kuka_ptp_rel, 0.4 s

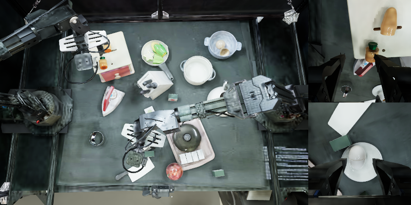R joints 10 41 -26 12 67 -65, -133 75 42, -21 9 -97, 32 95 2, 51. L joints 40 -13 25 -4 81 117, 169 253 173, -9 0 -100, 21 -98 -2, 50. Camera -196 25 925, 24 1 -97, -1 -100 -1

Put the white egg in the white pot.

R: PTP_REL {A1 0.01, A2 -0.12, A3 0.23, A4 -0.06, A5 -0.14, A6 0.05}
R: GRIP(42.1)
L: GRIP(48.4)
